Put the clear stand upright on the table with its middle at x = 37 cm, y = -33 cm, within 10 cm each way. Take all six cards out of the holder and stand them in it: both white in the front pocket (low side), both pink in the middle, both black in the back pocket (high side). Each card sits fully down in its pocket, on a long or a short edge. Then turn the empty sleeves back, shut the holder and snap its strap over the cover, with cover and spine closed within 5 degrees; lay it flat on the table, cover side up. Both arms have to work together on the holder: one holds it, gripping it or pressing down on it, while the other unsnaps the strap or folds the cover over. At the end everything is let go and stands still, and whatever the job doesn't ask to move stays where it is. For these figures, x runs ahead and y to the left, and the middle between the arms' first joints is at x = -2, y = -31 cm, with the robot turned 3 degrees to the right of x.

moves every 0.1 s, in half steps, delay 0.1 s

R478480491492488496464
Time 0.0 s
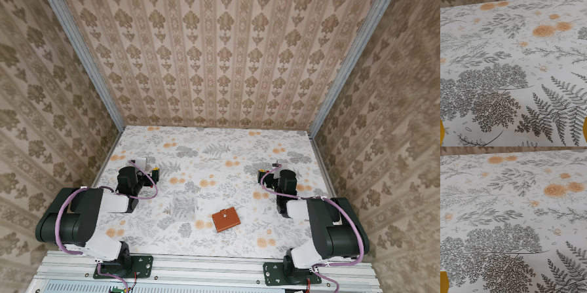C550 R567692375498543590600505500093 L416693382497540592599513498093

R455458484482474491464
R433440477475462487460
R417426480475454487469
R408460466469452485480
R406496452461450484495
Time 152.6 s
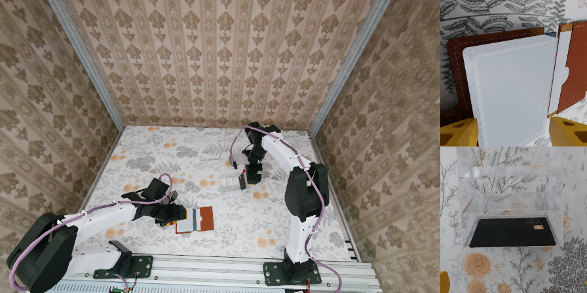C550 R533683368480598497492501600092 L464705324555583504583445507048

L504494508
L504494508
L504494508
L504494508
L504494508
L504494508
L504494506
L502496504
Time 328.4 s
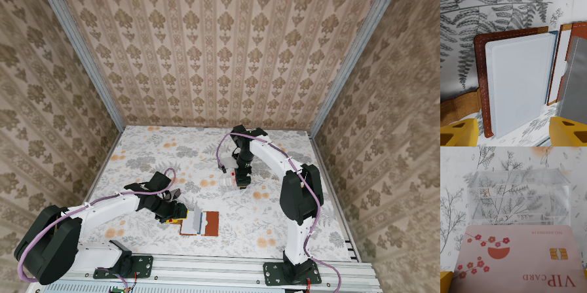C550 R523684365485599499491499600085 L465701323555583494583445498048

R514508501494502496500 L511504518510500498500
R508502498 L509502514508500498500
R502498498 L507500512508500498500
L507500512506500498500
L506500510506500498500
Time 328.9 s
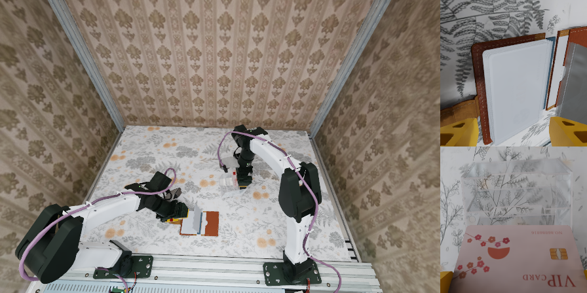C550 R525685366487599498492501600085 L466702324556583495583444497048

L506500510506500498500
L506500510506500498500
L506500510506500498500
L506500510506500498500
L504500508506500498500
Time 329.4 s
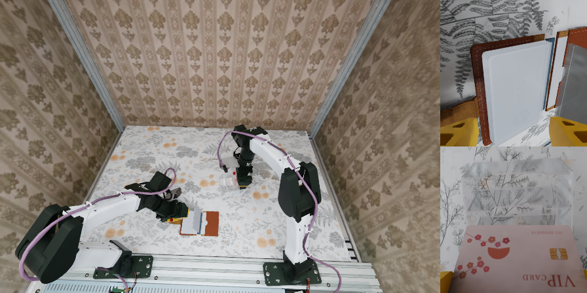C550 R525685365487599497492502600085 L466702324556583496583444497048

L504502506
L502500504
hold
hold
hold
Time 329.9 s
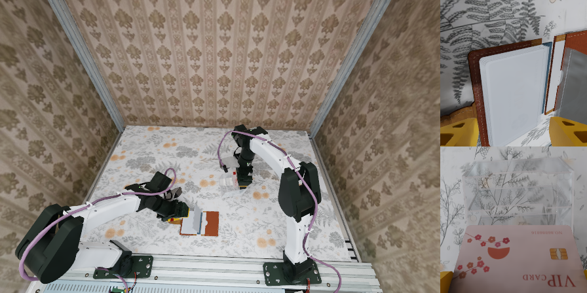C550 R525685365487599497492502600085 L466702325557582497582443496048

R502506502500496500500 L504500494502502500500
R504510504500492500500 L507500486
R506512506500492500500 L509500482500504500500
R504508504502494500500 L506504490
R500504504 L504504500
L502504502
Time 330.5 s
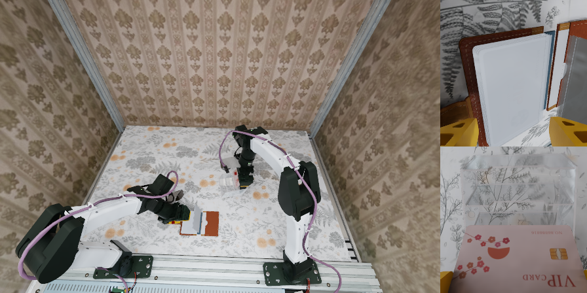C550 R526686366488599496489503599085 L468703322556583495583444494048

L502508502
L502512504
L502512502
L502508502
L502502504
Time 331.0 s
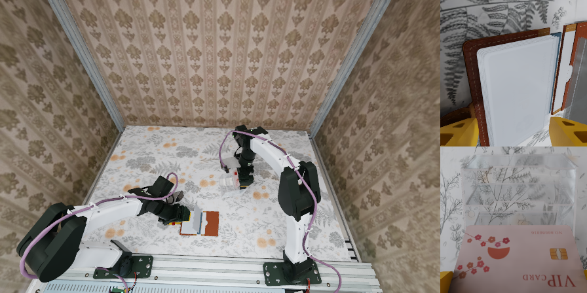C550 R526686366488599496488503599085 L468705322556583496582444494048

hold
hold
hold
R500502496
R502502496
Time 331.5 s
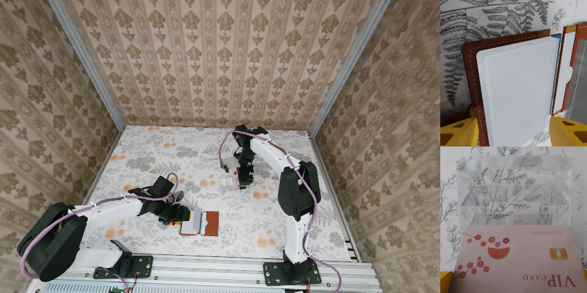C550 R526686367487599497488501599085 L468706323556583496582444494048

R502502496
hold
hold
R500500496
R500500496
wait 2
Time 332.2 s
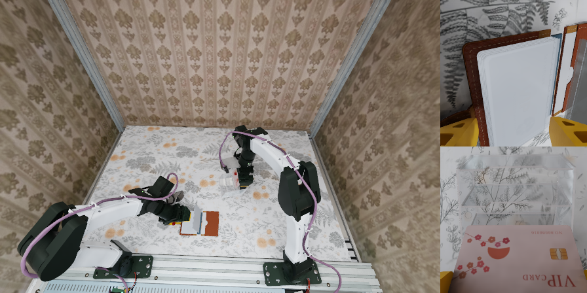C550 R526687366488599497488502599085 L468706323556583496582444494048

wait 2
R498510498
R494524498
R490530498
R488528503
R484524505
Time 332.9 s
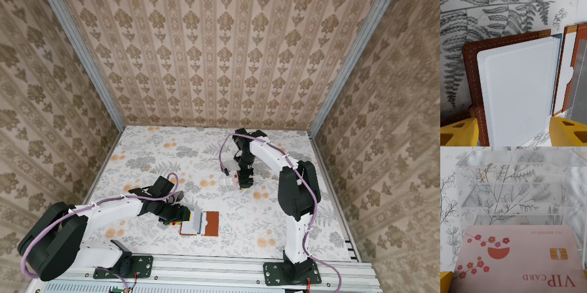C550 R526691365488599495488503599085 L468706323556583496582444494048

R486516505
R484514503
R484516503
R486522499
R486524499
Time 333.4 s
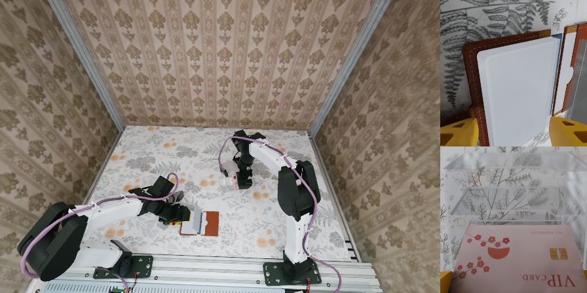C550 R525693366487599497487501599085 L468706323556583496582444494048

R486524499
R488520499
R490516498
R490514498
R492514498
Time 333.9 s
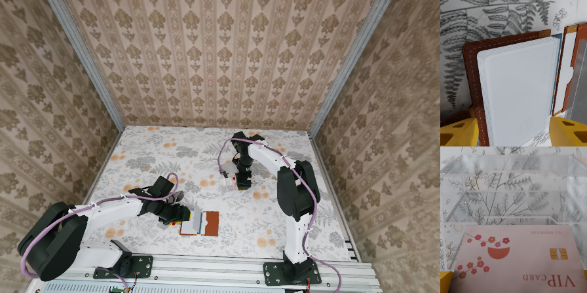C550 R525695366487599498487500599085 L468706323556583496582444494048

R492514496
R492514496
R492514496
R492512496
R492512496
R492512496
R492512496
R492512496
R492512496
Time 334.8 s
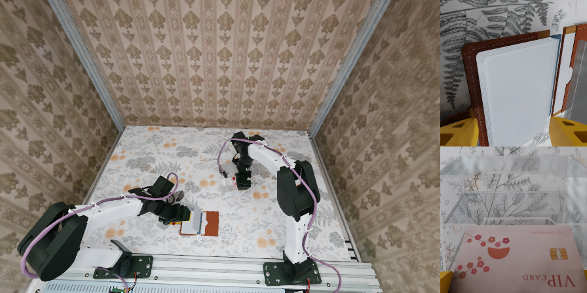C550 R524695366487599498487500599085 L468706323556583496582444494048

R494508498
R496508498
R496508500
R496508500
R496508498
R496508498
R496508498
R496508498
R496508498
R496508500
R496508500
R496506500498500500514
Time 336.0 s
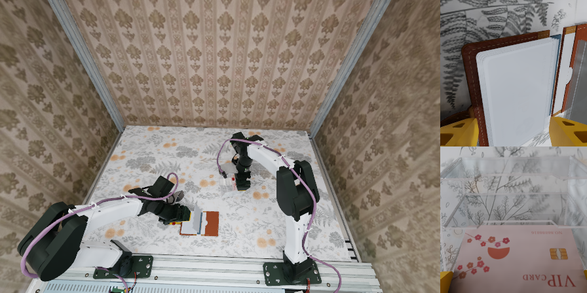C550 R524695366488599498488501599085 L468706323556583496582444494048

R496506500498500500508
R496508498496500500506
R500508496
R500508496
R500508498
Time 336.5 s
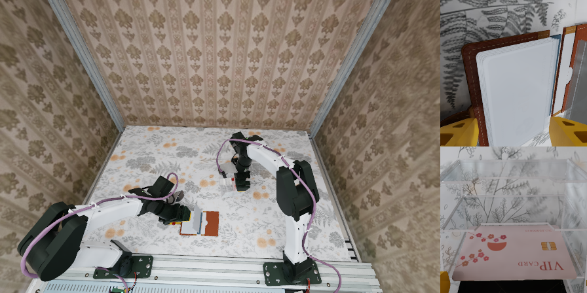C550 R523695366487599498488500599092 L468706323556583496582444494048

R500500498
R498490500
R498482502
R498474502
R500460500498500506500
R500448498498500510500
R502434496497500516500
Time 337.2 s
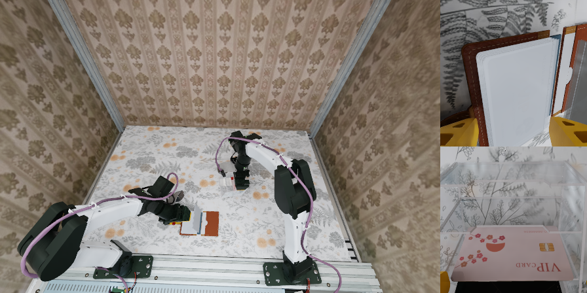C550 R523695367488599497488502599092 L468706323556583496582444494048

R502422496497500520500
R502432494499498518500
R508446494501498514500
R510454494500498510500
R508454496502498510500
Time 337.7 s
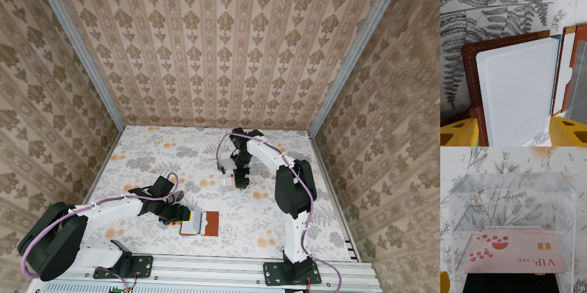C550 R522691367483598494488504599092 L468706323556583496582444494048

R508454498502498510500
R508454500504498510500
R510454500504498510500
R510454500504498508500
R510454502504500508500
R510456502504500508500
R508456502506500510500
R508454502506500510500
R508456502506500510500
R500500500500500500500
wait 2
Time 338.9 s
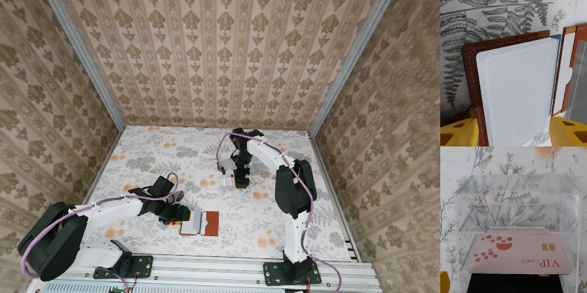C550 R521691366483598493488505599092 L468706323556583496582444494048

R504496502
R504494502
R504494502
R504494502
R504494502
R504494502
R502494500
R500494500
R500494500
R502494500
R502494500
R500494500
R500494500
R500494500
R500494500
R500494500
R500494500
R500494500 L504500498
R500494500 L508500498
R500494500 L510500498
R500494500 L512500499
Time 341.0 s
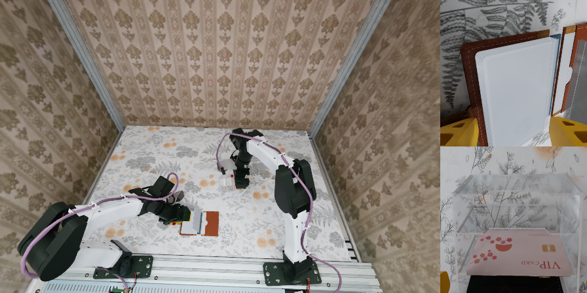C550 R521691366483598493488505599092 L468706322556583496582444494048

R500494500 L514500501
R500494500 L516500501
R500494500 L512498503
R500494500 L508498504
R500496500 L506498504
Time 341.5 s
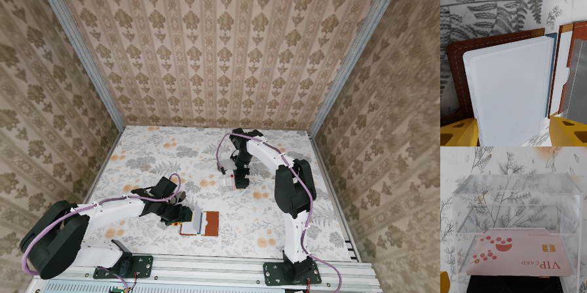C550 R521691366483598493488505599092 L470706322556583496583444494048

R500496500 L506498504
R500496500 L506498504
R500496500 L506498502
R500496500 L506498502
R500496500 L506498502
R500496500 L506498502
R500496500 L506498502
R500496500 L504498502
R500496500 L504498502
R500496500
